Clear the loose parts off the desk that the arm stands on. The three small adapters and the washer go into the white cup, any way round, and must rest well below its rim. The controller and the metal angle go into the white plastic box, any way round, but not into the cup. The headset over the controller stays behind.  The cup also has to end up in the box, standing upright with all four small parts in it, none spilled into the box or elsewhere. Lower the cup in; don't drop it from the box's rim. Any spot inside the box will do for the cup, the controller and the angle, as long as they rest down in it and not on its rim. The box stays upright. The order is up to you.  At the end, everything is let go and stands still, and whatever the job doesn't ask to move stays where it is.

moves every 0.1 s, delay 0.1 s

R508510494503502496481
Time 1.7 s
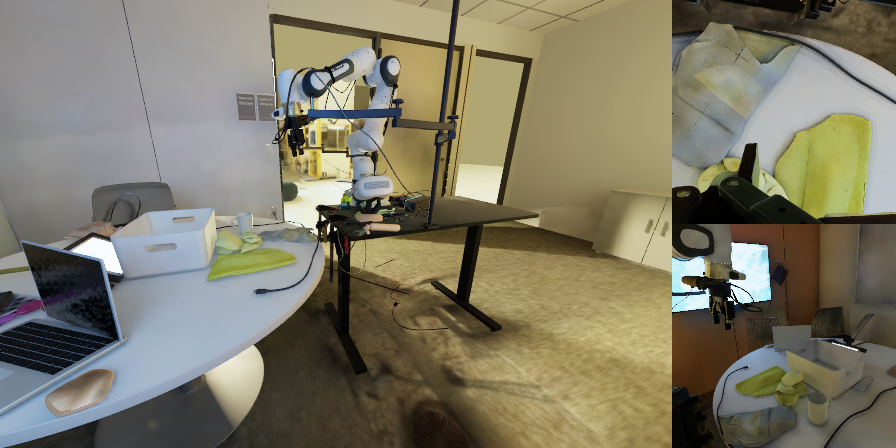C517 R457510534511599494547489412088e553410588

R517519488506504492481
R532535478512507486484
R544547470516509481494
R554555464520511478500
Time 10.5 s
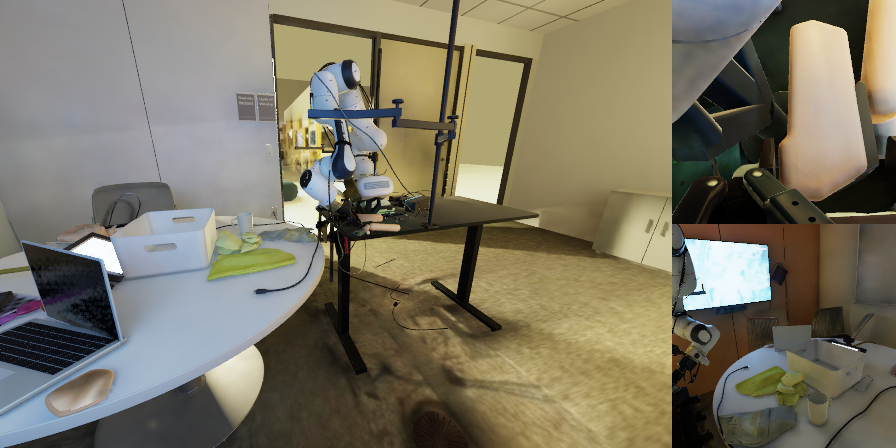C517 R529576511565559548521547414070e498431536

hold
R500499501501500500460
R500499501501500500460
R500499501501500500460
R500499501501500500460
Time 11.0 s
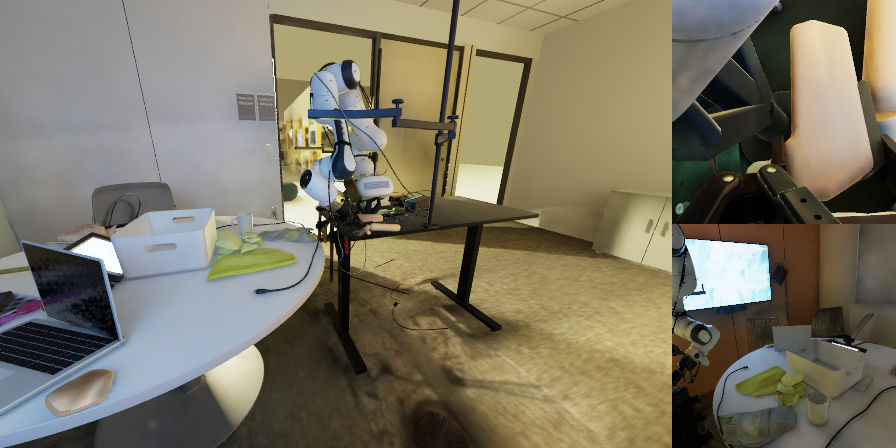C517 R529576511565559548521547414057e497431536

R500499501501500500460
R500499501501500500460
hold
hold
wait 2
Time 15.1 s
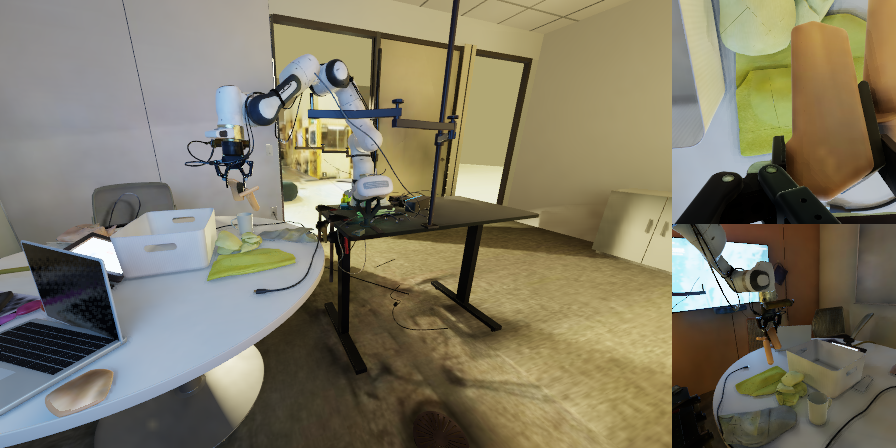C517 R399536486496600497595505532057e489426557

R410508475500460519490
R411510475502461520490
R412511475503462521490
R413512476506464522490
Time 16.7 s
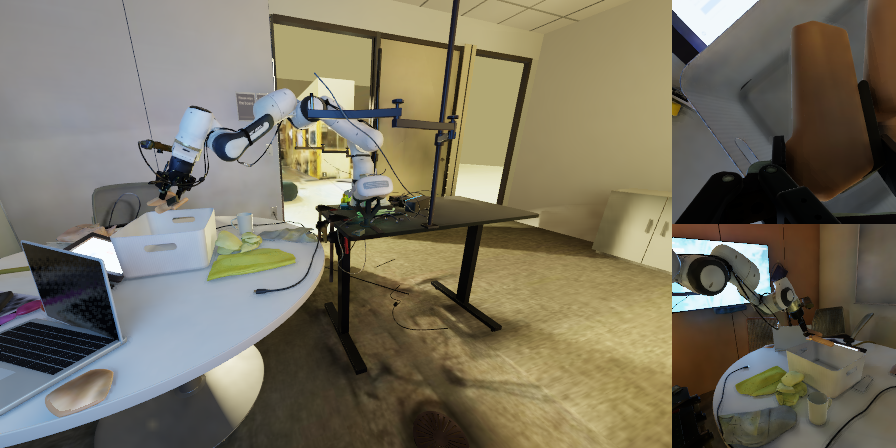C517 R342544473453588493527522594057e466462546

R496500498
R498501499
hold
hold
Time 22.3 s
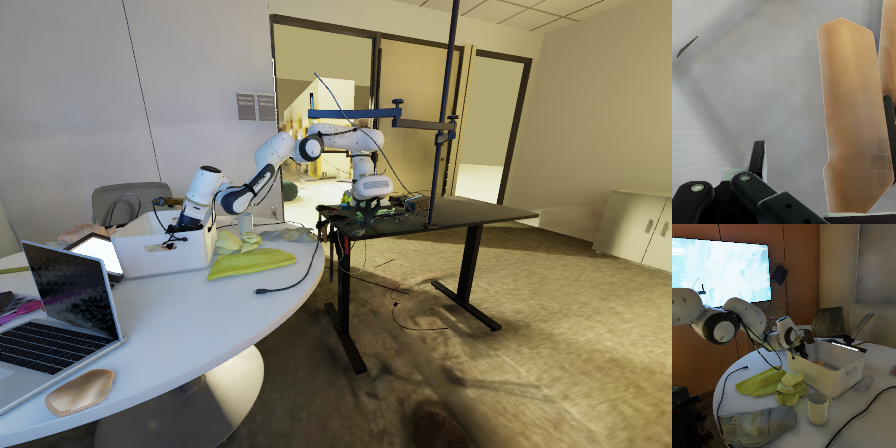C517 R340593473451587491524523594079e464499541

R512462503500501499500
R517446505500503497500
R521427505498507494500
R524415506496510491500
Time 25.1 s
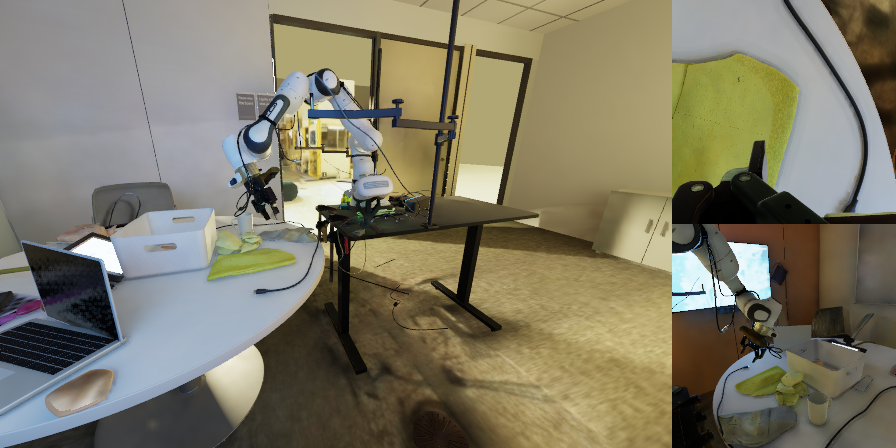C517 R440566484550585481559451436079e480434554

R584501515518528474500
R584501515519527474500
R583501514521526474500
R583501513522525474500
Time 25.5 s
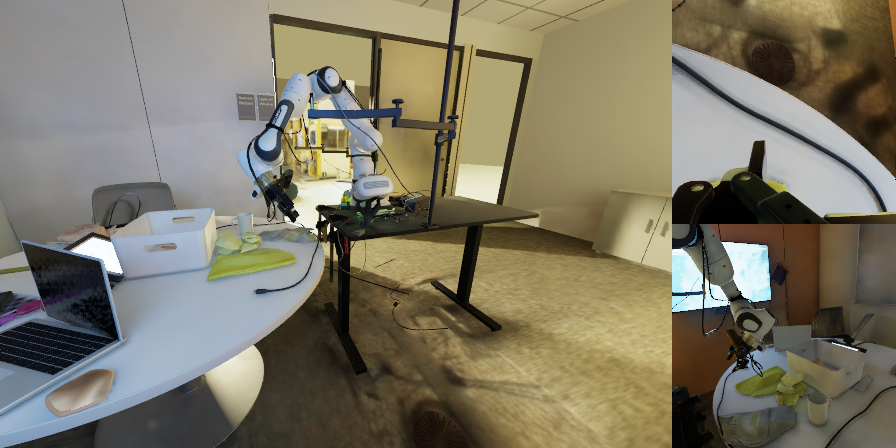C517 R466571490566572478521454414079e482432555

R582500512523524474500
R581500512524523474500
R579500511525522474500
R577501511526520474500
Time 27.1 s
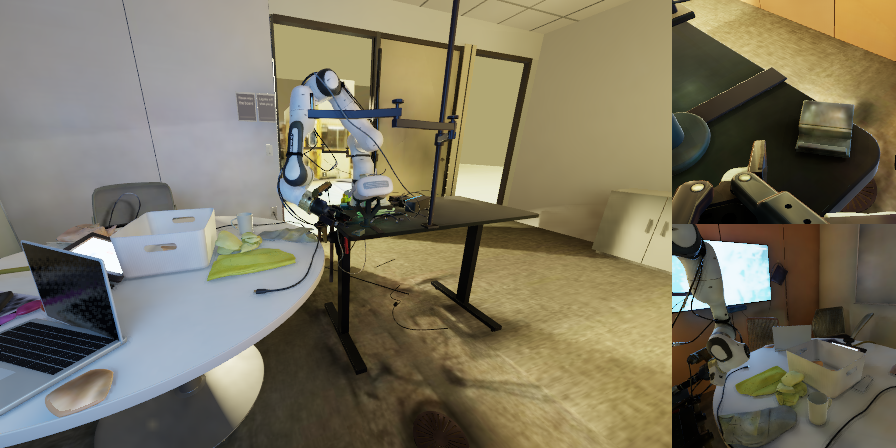C517 R513576500587542474466512407079e481435551

R500497496
R499498497
R498499498
R498499499
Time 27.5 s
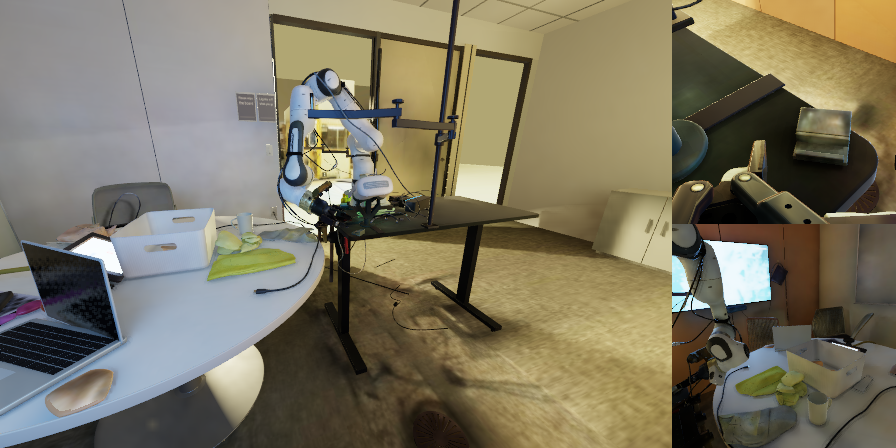C517 R513575499587541474466512407079e481435551

hold
hold
hold
hold
R506502498500500500485
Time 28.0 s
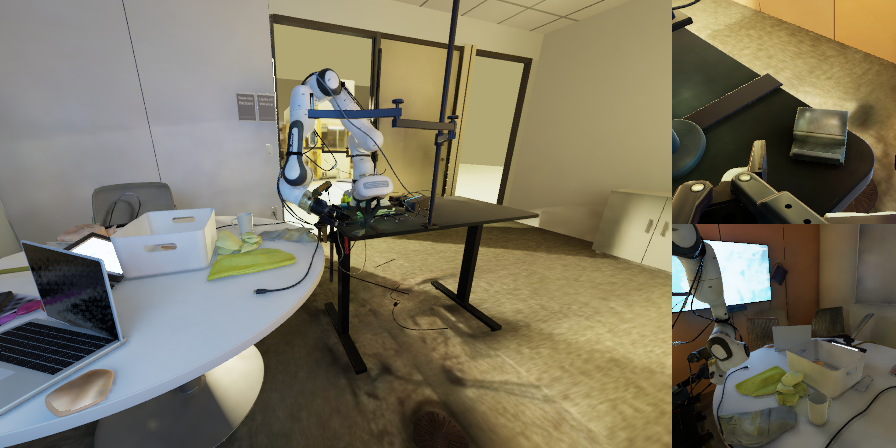C517 R513575499587541474466512407079e481435551

R512505496501501500485
R520509493501501501488
R527514492
R531519493
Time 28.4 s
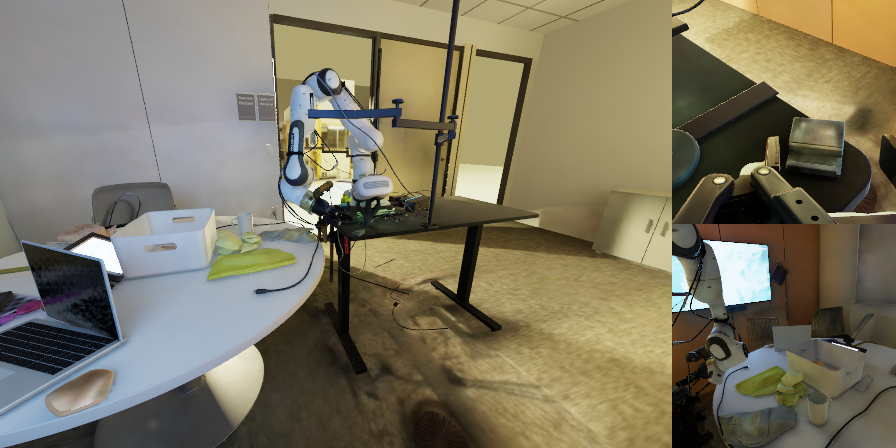C517 R517575496587541473465513407064e481436550

R532521494502500502500
R529521496
R525520497
R519518499
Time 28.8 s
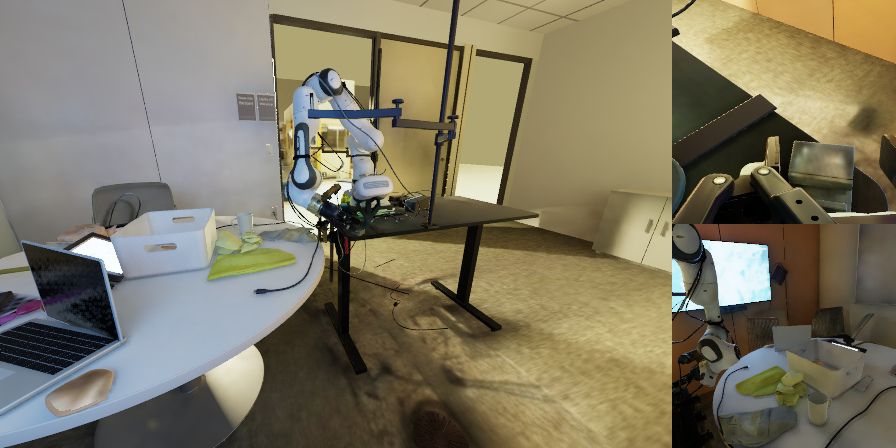C517 R525578493587541474465515407064e481437546

R516517500
R510514502
R507512503498500503500
R504510504498500503500
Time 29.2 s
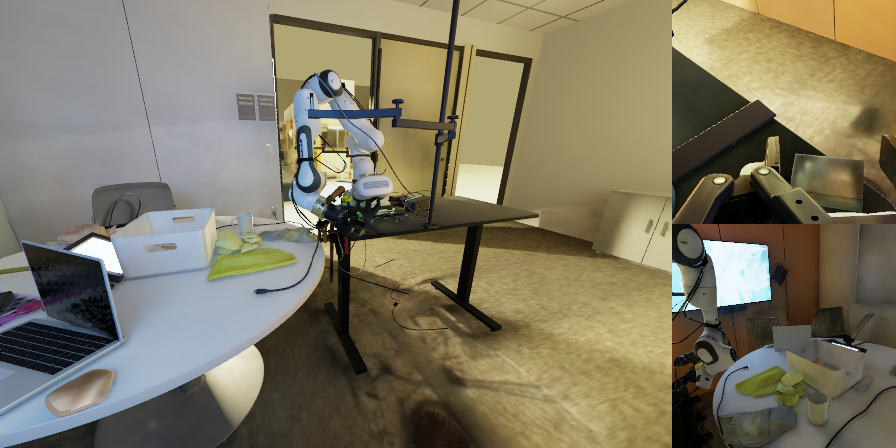C517 R528580492587541474465515408064e481439545

R503509504499500503500
R503508505
R503508505
R504506504
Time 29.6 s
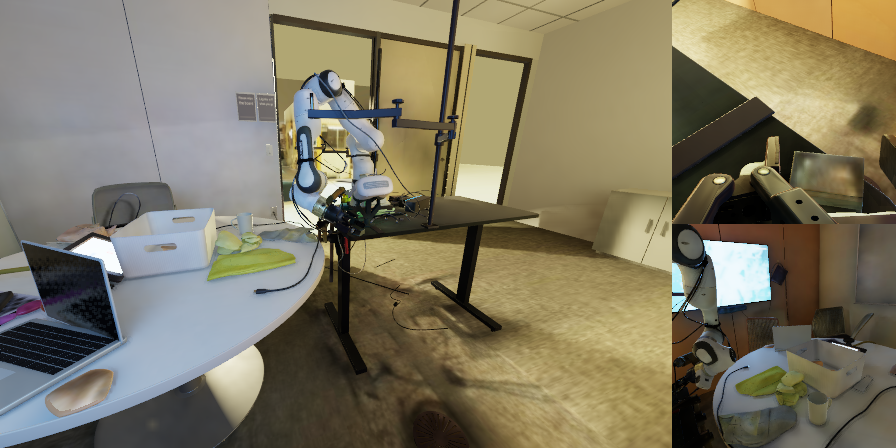C517 R528581493586542473464514408064e481439544

R503505503
R502503501
hold
hold
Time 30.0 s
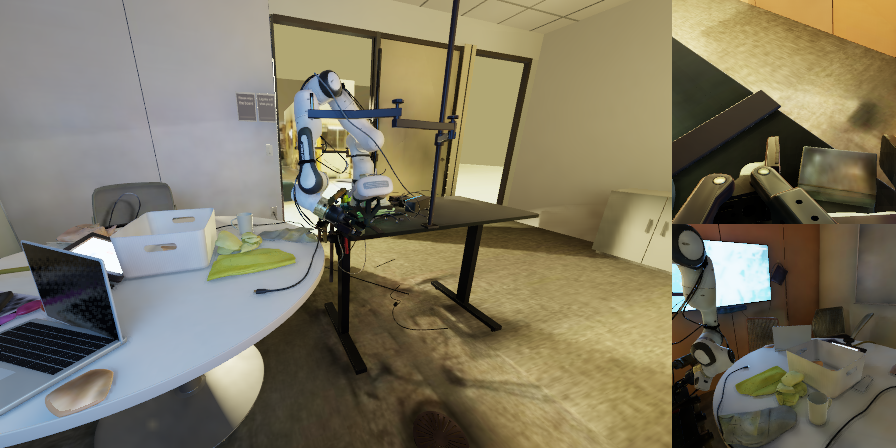C517 R529582494586543473465513407064e481439544

hold
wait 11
R499499499500500500460
R499499500500500499460
R500499500500500499460
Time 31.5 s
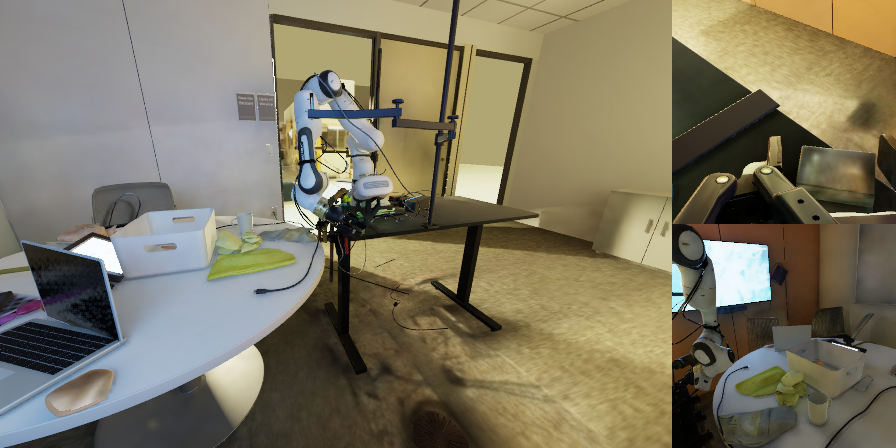C517 R529582493586543473465513407052e481439544

R500499500500500499460
R500499500500500499460
R500499500500500499460
R500499500500500499460
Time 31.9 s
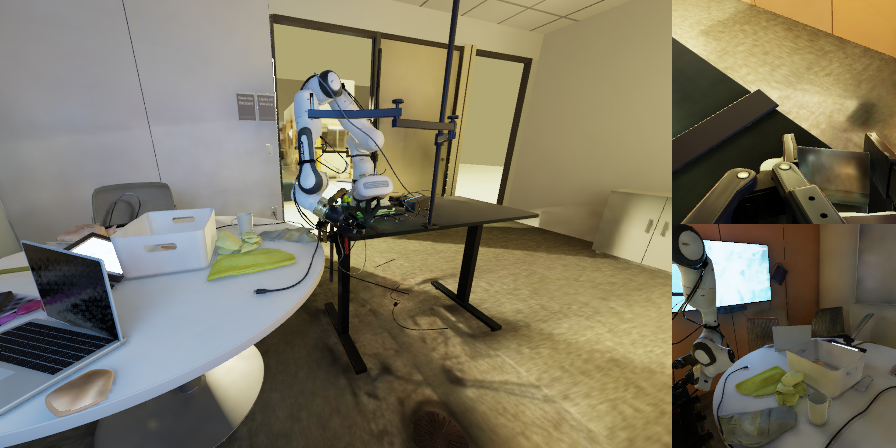C517 R529582493586543473465513407045e481439544

hold
hold
hold
hold
hold
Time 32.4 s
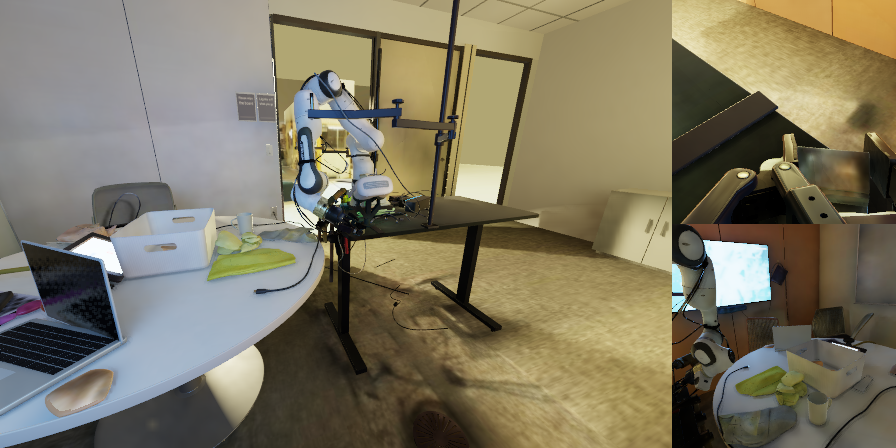C517 R529582493586543473465513407045e481439544

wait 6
R489496503499500501490
R479491504498499503490
R457487506495498507490
R439483506493497511490
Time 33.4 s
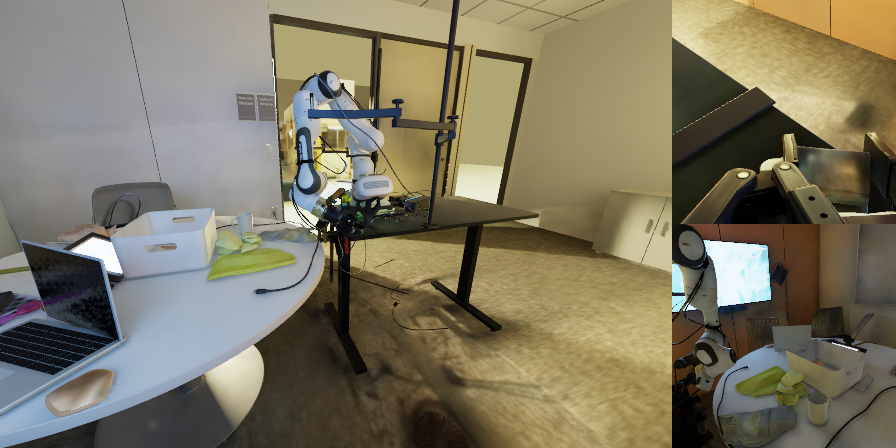C517 R525582493586543473464512407045e480439546

R422481506491496515490
R413480505489495518490
R411482505488494519490
R411483504487493520490
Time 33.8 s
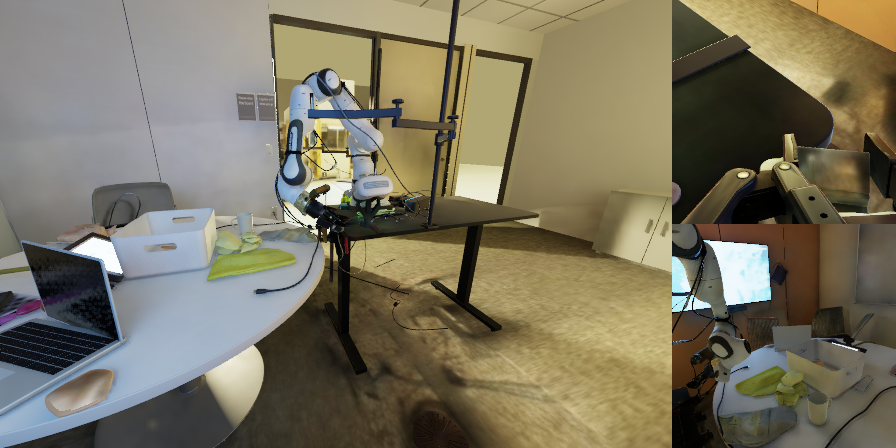C517 R499579495579554470466499406045e481435551

R412485503488492521490
R413487502489491521490
R413487502490491521490
R413487501491491521490
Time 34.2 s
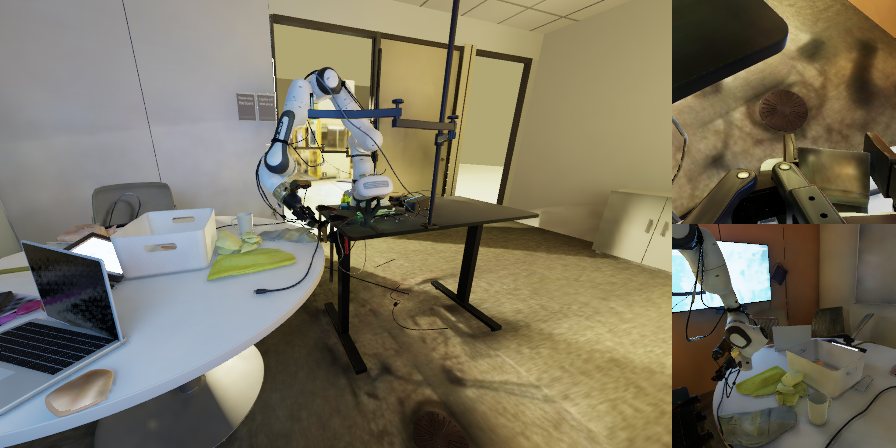C517 R472576496569566469473483405045e481432555

R412486502492491521490
R411485502493491522490
R410485501494491522490
R410486501495491522490
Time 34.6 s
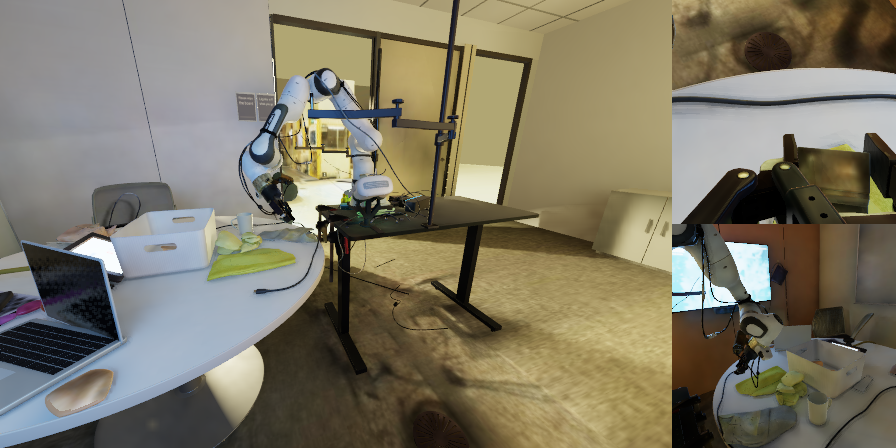C517 R446571498556577469483473405045e480433557

R409487500497491523490
R408489500498490523490
R407491499498490524490
R406492498499490524490
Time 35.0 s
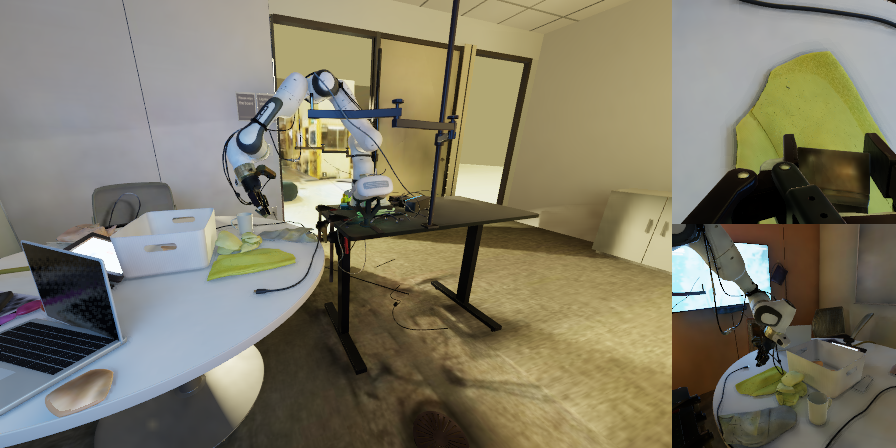C517 R419565500540587471496470405045e478434558

R405492498500489524490
R404492498501488524490
R403493498502488524490
R402495497503488525490
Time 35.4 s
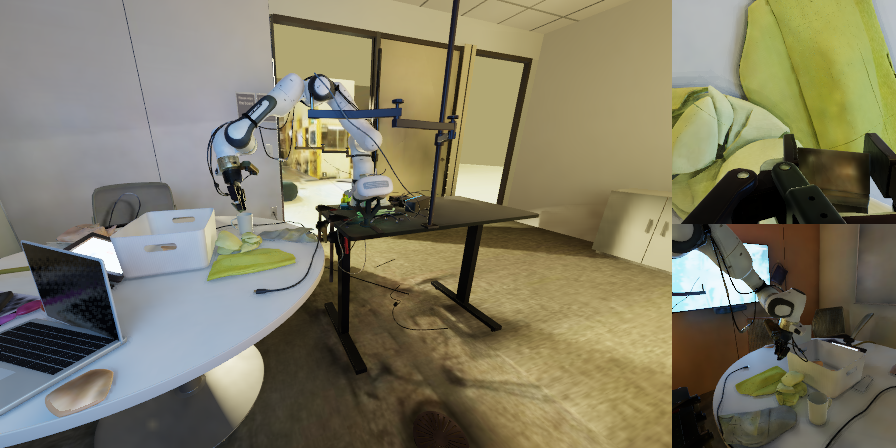C517 R392561503522594475510472404045e474439557

R401498497504488526490
R401500496506488526490
R405503496507489525490
R409505496507489524490
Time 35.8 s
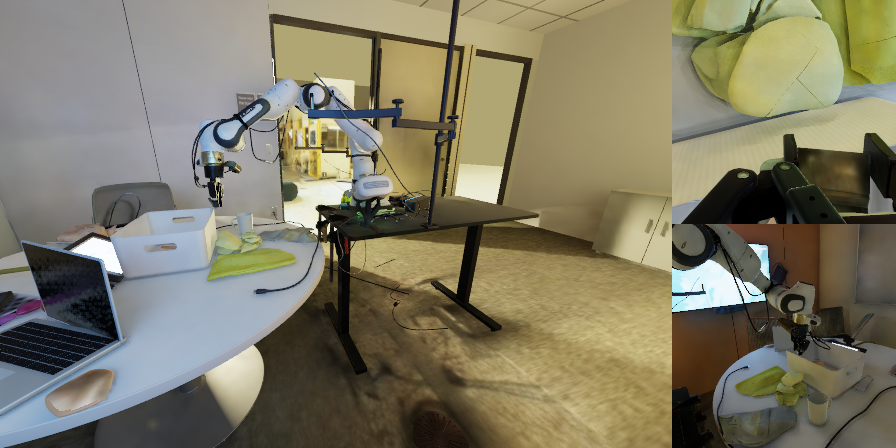C517 R366559506502598482522482404045e469448555

R419508495506490522490
R428509494506491520490
R442509493505493517490
R452507492504494514490
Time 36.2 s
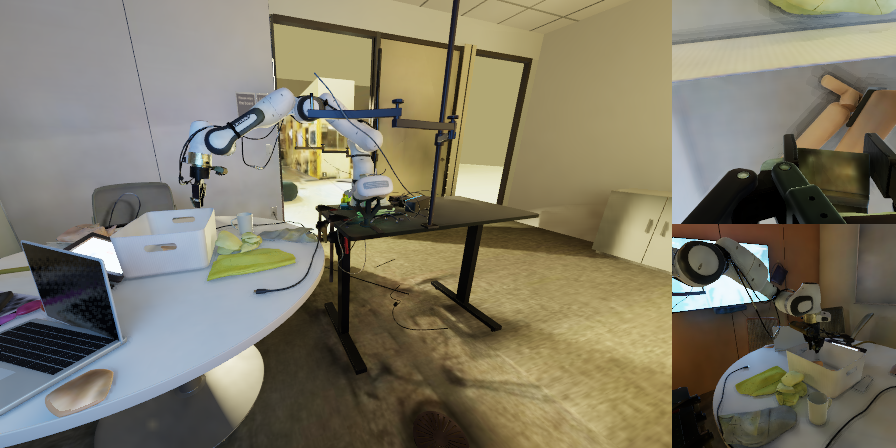C517 R346561509485598488529493405045e464459553

R467504490503495510490
R478501489502495508490
R486500489501496506490
R491499489500496505490
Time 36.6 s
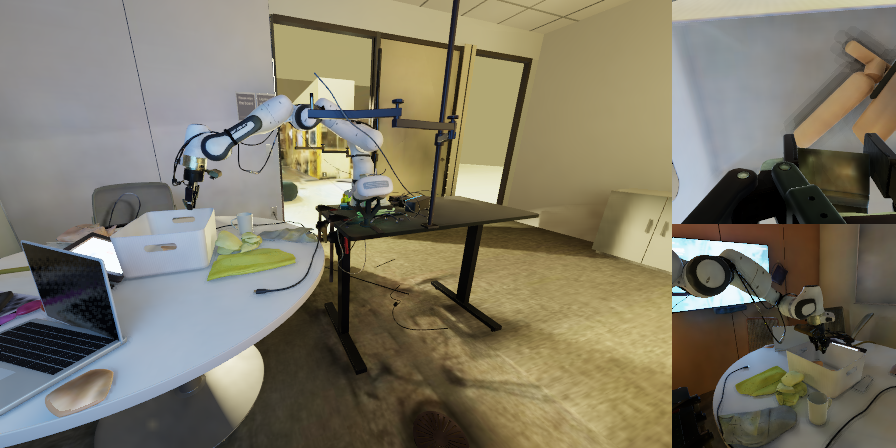C517 R340562509480597490531497405045e462465551

R493498490500496504490
R493498491500496504490
R495499492500497503490
R496501495500498502490
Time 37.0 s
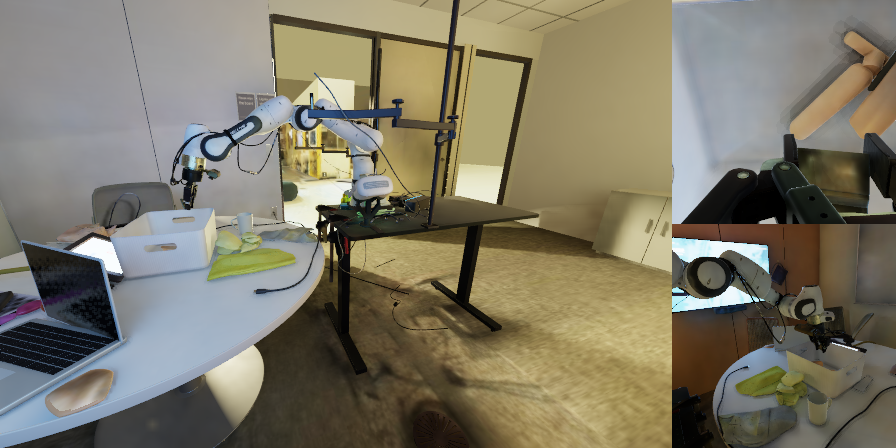C517 R338561507478597489533497406045e462466551

R498501498
hold
hold
hold
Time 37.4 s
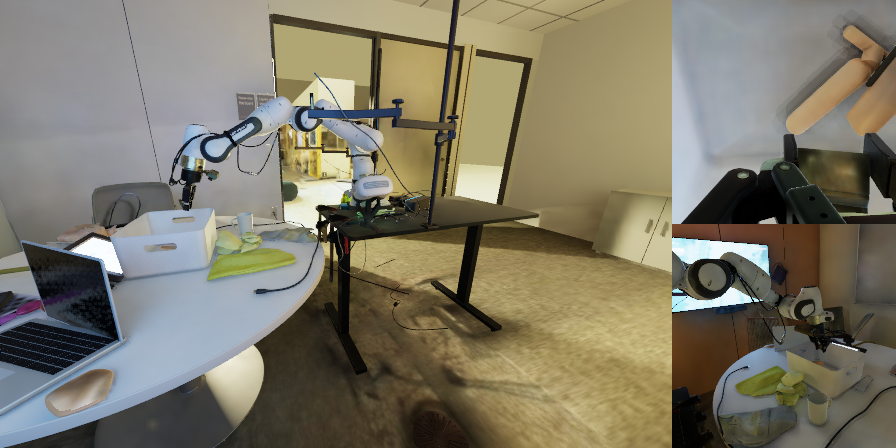C517 R338562506477597490534498406045e462467550

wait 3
R501510500
R502519500
R502534499
R501546498
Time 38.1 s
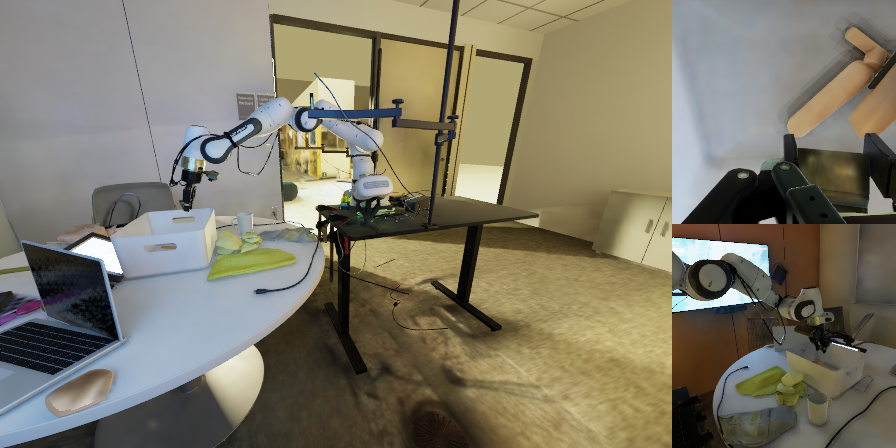C517 R338565506477597490534498406045e461470550

R500553497
R499556496
R498554495
R497552494
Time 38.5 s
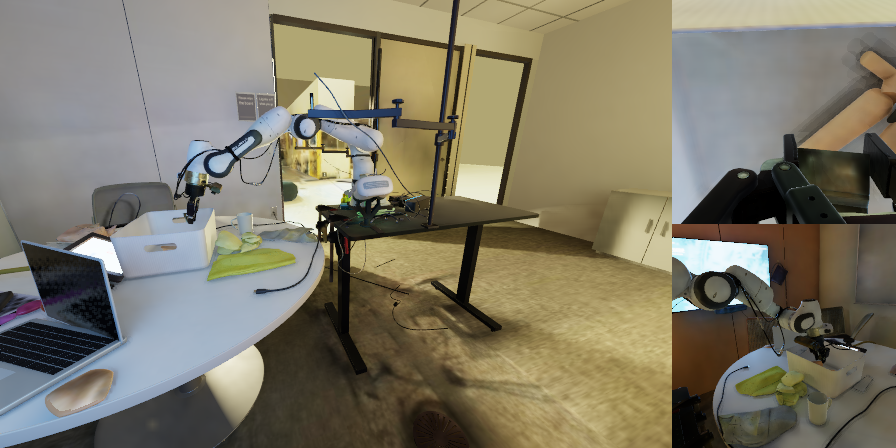C517 R339581507477597491534499406045e460478549

R496547493
R496542493
R495536493
R495530494
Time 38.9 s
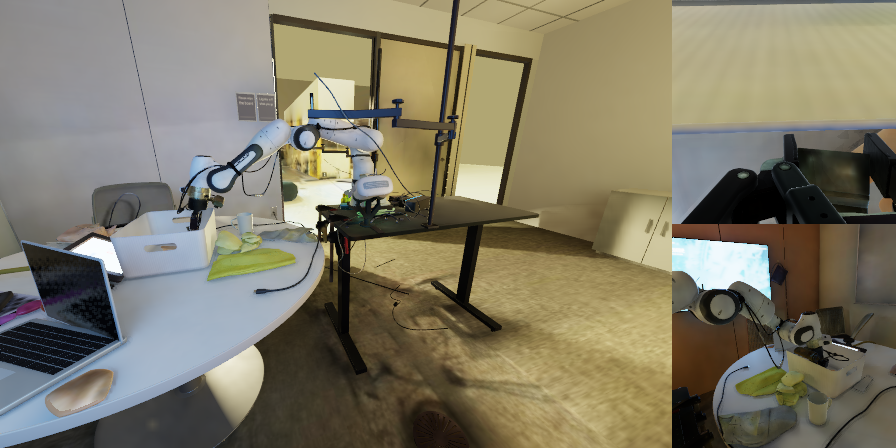C517 R340595506478597491535500406045e459489549

R495523495
R495518496
R495511497
R496505497
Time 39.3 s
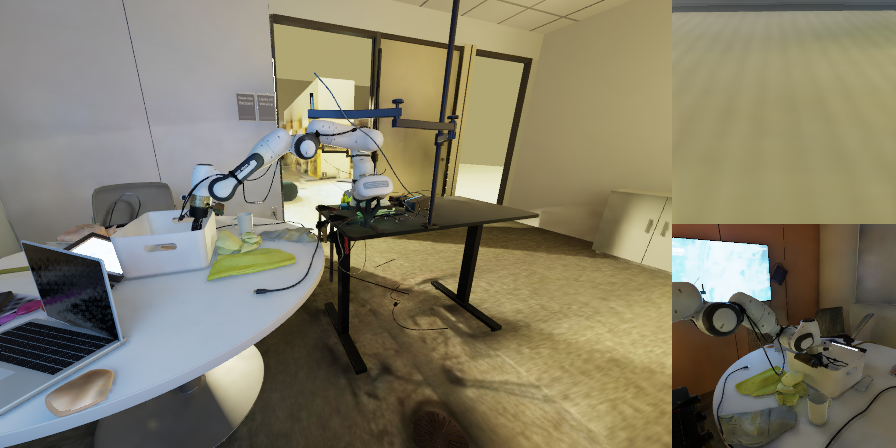C517 R339601506477597491536500407045e459497549

R498502498
R499500498498502499490
R500500498498502499490
R500500499498502498490
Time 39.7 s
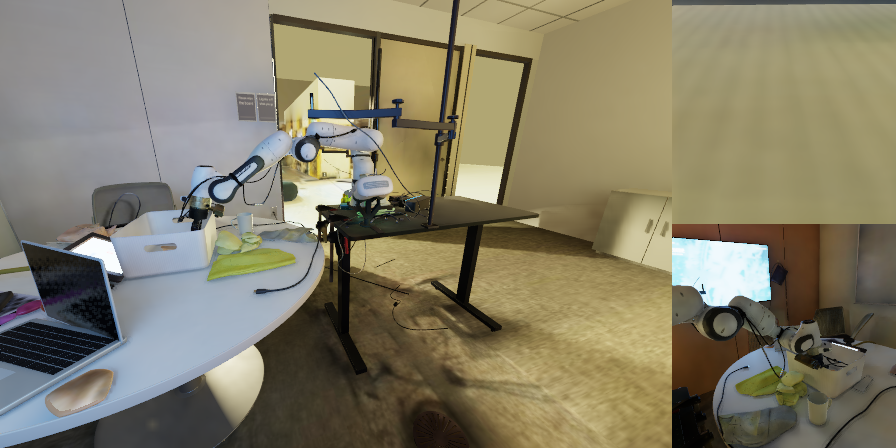C517 R338602505475596490536500407045e460500550

R501501499498502498490
hold
hold
hold
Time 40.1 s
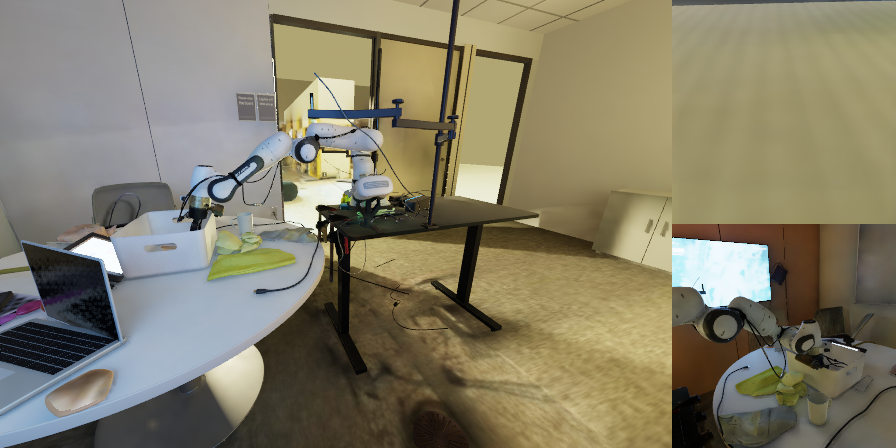C517 R338602505477597489534498406045e459501550

hold
hold
hold
hold
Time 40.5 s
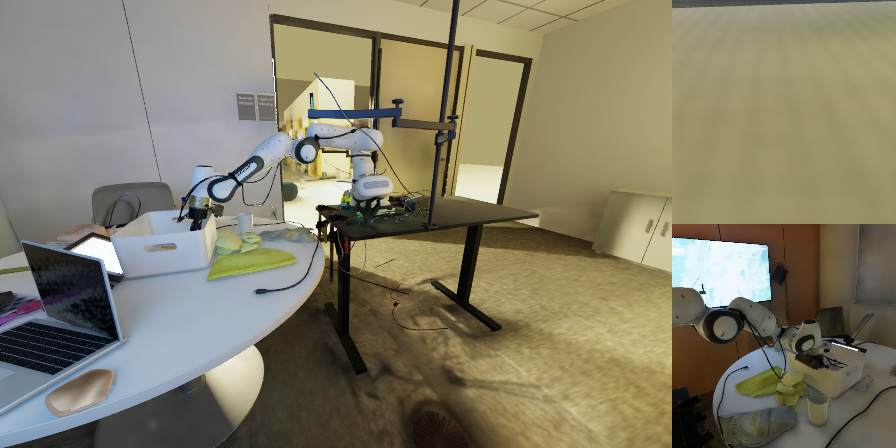C517 R338602505477597489534497406045e460501550

hold
R501499500501500500516
R501499500501500500516
R501499500501500500516
R501499500501500500510
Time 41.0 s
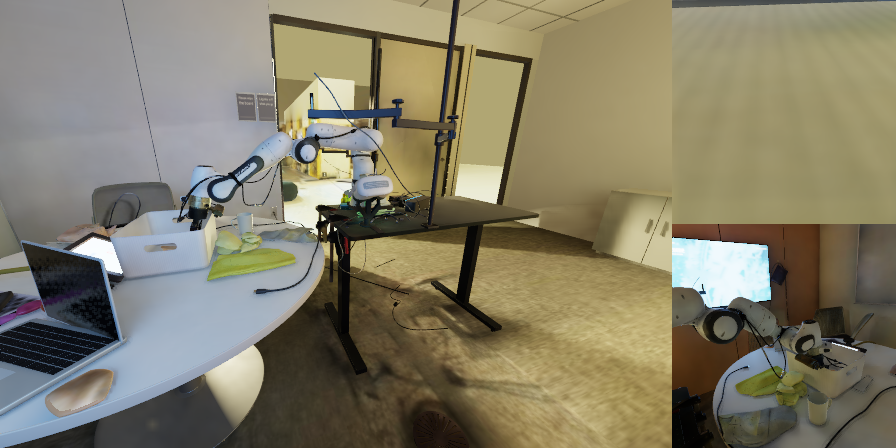C517 R338602505477597489534497406060e460501550

hold
hold
R500500502
R500500503
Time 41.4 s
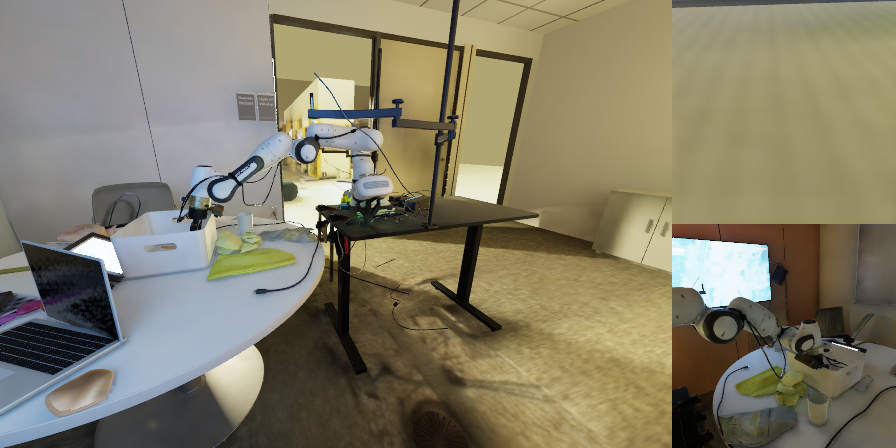C517 R339602505477597489534498406061e460501550

R500500503
R500500502
hold
hold
R502491501
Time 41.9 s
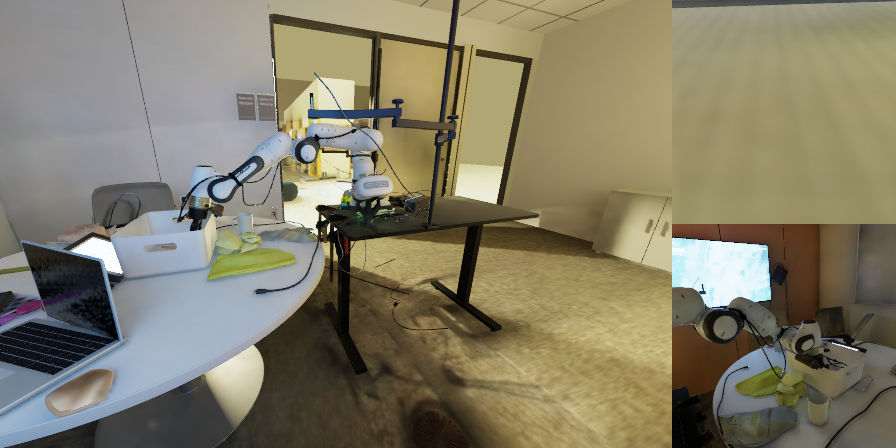C517 R338602505477597490534498406061e459499550

R503482501
R506463502
R509447503
R517429503501499498500
R526418504502499496500
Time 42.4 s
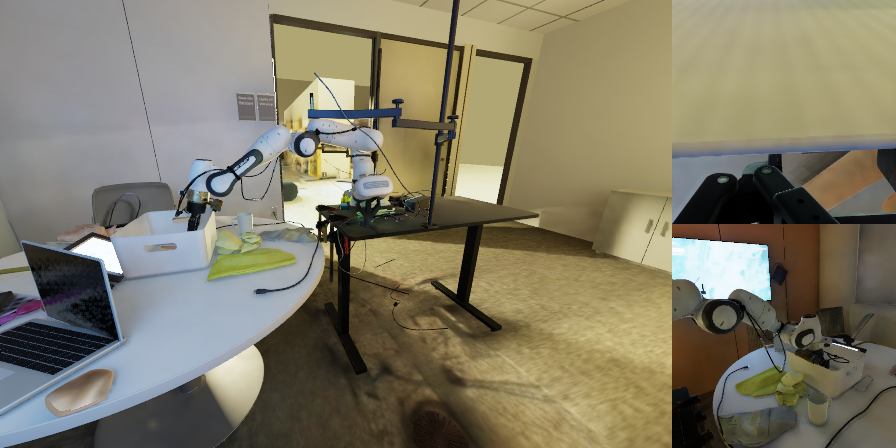C517 R337590505476597490534498406061e460488549

R543418503504498492500
R559423502505497488500
R579441501508496484500
R592458501509496481500
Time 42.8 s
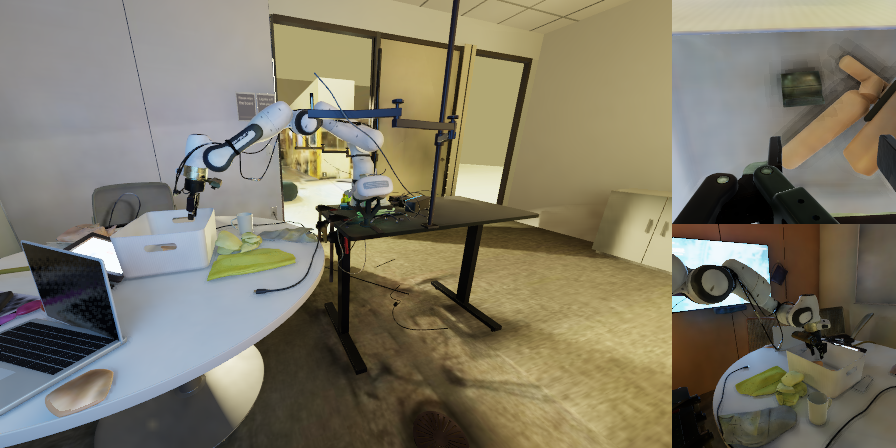C517 R347567504484598493535499406061e464466548

R600476501510496480500
R602489502510495481500
R602497504510495482500
R600501505510494483500
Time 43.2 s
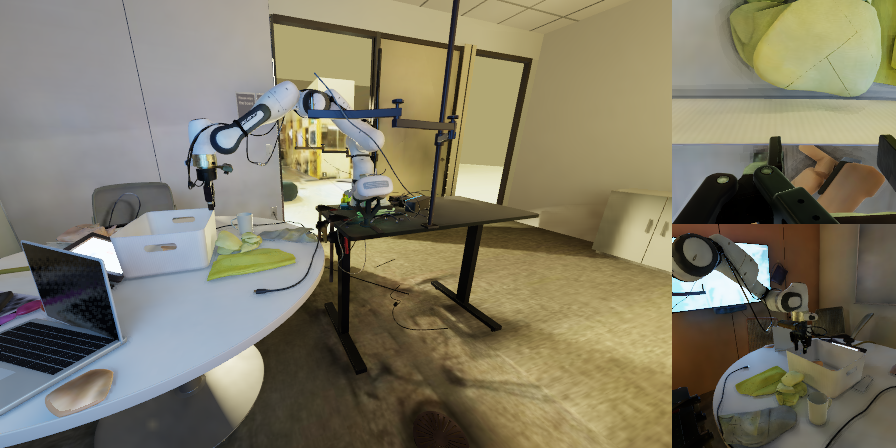C517 R374561503505600503539501408061e472450546

R599503506509494484500
R598503506508494485500
R597503506507494486500
R596503506507493487500
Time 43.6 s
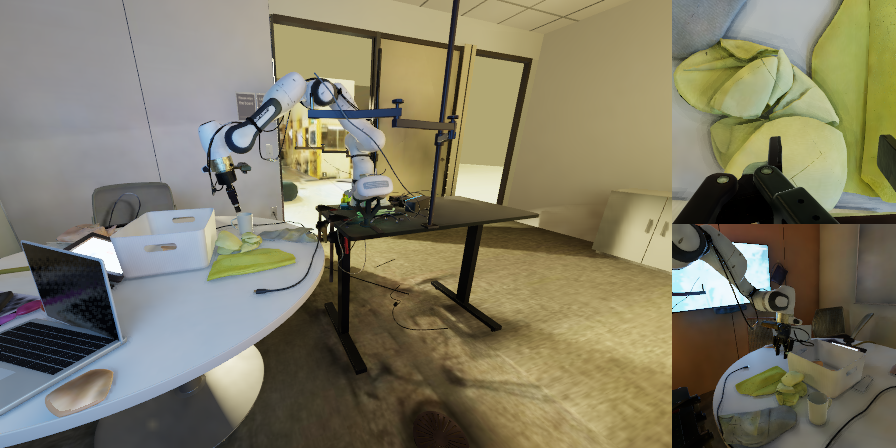C517 R401563505522597513543503410061e479441545

R596503506506493487500
R595503506506493488500
R595503507506493488500
R594504507506493489500
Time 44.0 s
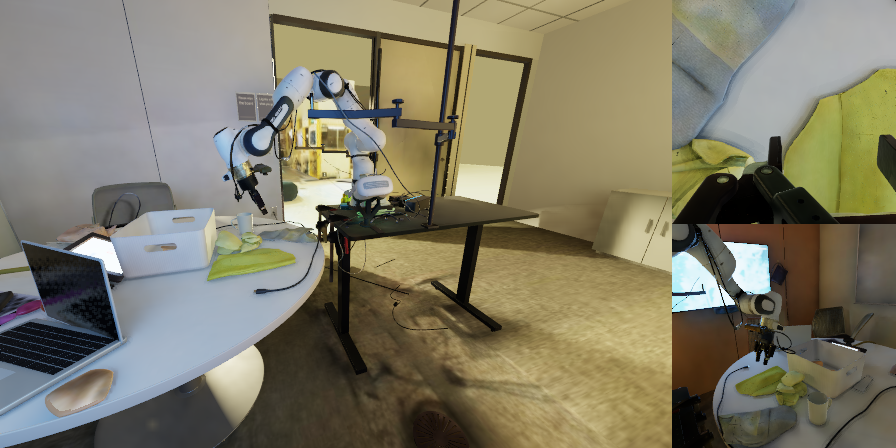C517 R428566507535591522548503412061e486434544

R593504507505493489500
R591504507505493489500
R591503508505493490500
R590503507504493490500
